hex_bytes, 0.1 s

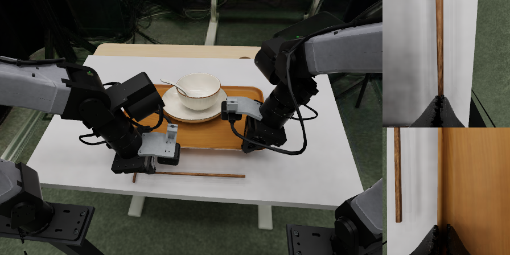R 95 497 342, -43 89 -13, 10 19 98, 9. L -123 517 303, 25 97 -4, -8 -2 -100, 3. Camera 560, -5 78 63, 100 6 0

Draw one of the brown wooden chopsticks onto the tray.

80F8188017D581B7EDFFF8008008007F97FD7FBFFF
